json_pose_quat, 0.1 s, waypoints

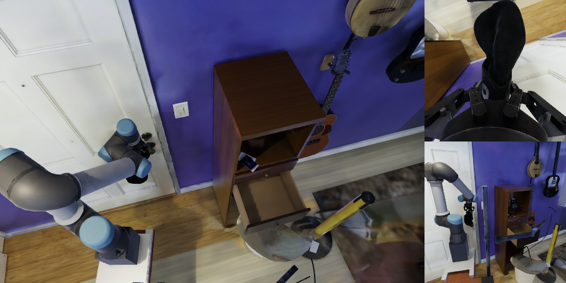R 77 437 93, -8 18 -98, -99 8 10, 55. Camera 446 -258 1325, 1 51 -86, 100 -1 0
{"arm": {"position": [0.077, 0.437, 0.093], "rotation": [0.031, -0.670, 0.735, 0.094], "gripper": 0.055}}

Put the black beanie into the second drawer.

{"arm": {"position": [0.176, 0.389, 0.102], "rotation": [0.027, -0.635, 0.765, 0.104], "gripper": 0.016}}
